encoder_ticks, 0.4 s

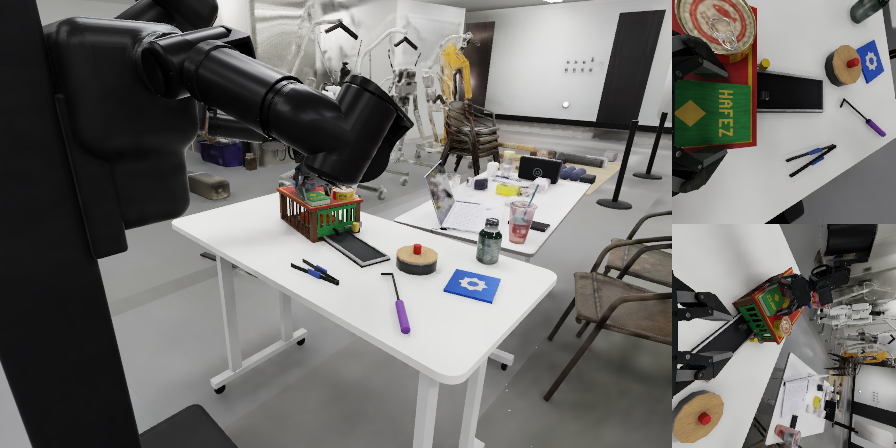R joints -14 -74 41 -138 -71 22 -24, 410 -146 260, 71 49 -51, 57 -82 1, 38. L joints -61 24 -70 -54 5 6 -73, 540 83 138, -13 -48 -87, -96 27 -1, 81. Camera -326 -869 542, 66 66 -36, 70 -71 0
1888,1207,2513,481,1237,2296,1779,38,1358,2317,1247,1433,2106,2112,1214,81

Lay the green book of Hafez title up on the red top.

1888,1207,2513,481,1237,2296,1779,39,1353,2329,1250,1417,2110,2121,1206,82
